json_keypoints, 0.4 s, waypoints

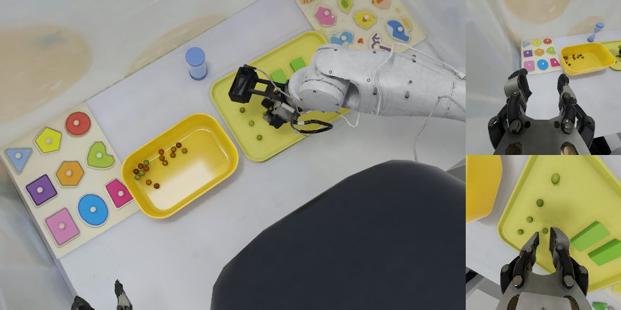R 385 -199 23, 20 30 -93, 59 -80 -13, 20. L 245 260 185, 92 -17 -34, -18 -98 0, 54. Camera 191 24 1025, 16 -10 -98, -55 -84 0
{"right": {"points": [360.5, -234.2, 134.6, 372.7, -182.4, 25.1, 396.6, -214.7, 20.0]}, "left": {"points": [134.0, 280.4, 225.9, 238.2, 223.4, 185.1, 251.7, 296.2, 185.1]}}

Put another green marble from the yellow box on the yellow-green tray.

{"right": {"points": [360.9, -215.8, 171.4, 372.2, -163.6, 62.0, 396.4, -196.3, 56.6]}, "left": {"points": [134.3, 280.4, 226.3, 238.3, 223.0, 185.6, 252.0, 296.4, 185.5]}}
